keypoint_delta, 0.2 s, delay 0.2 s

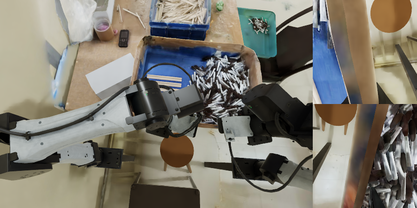R 236 508 107, -17 96 21, -14 -24 96, 11. L 10 508 123, 13 98 15, -26 18 -95, 14. Camera 729, -3 94 33, 100 3 0

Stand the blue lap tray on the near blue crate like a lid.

R529487558483487548488486525 L537480565528490543521489515
